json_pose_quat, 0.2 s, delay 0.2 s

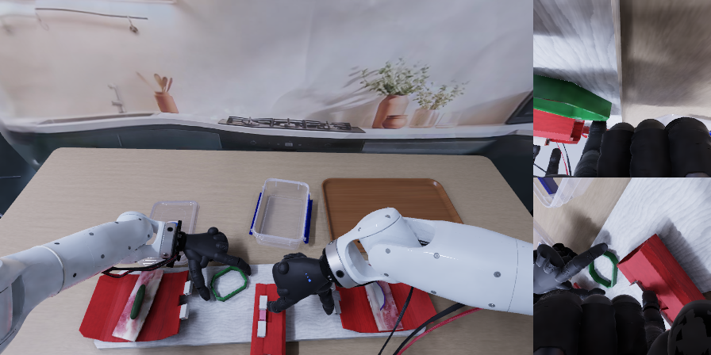R 342 -75 86, 8 -14 -99, -5 -99 13, 92, tips -45 -95 208, -35 -213 200, -10 -146 111, 0 -145 100, 18 -139 91. L 400 94 9, -63 -42 -65, 54 -84 2, 87, tips -22 90 211, -13 200 208, -2 137 116, 12 137 103, 26 136 94. Camera 84 -9 698, 69 0 -72, -1 -100 0
{"right": {"position": [0.342, -0.075, 0.086], "rotation": [0.067, 0.997, -0.020, 0.044], "gripper": 0.092, "thumb": [-0.045, -0.095, 0.208], "index": [-0.035, -0.213, 0.200], "middle": [-0.010, -0.146, 0.111], "ring": [0.000, -0.145, 0.100], "little": [0.018, -0.139, 0.091]}, "left": {"position": [0.400, 0.094, 0.009], "rotation": [0.126, 0.873, 0.255, -0.397], "gripper": 0.087, "thumb": [-0.022, 0.090, 0.211], "index": [-0.013, 0.200, 0.208], "middle": [-0.002, 0.137, 0.116], "ring": [0.012, 0.137, 0.103], "little": [0.026, 0.136, 0.094]}}

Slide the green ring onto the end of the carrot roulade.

{"right": {"gripper": 0.094, "thumb": [-0.044, -0.096, 0.208]}, "left": {"position": [0.400, 0.094, 0.010], "rotation": [0.125, 0.874, 0.254, -0.395], "gripper": 0.064, "thumb": [-0.013, 0.098, 0.212], "index": [-0.005, 0.193, 0.207]}}
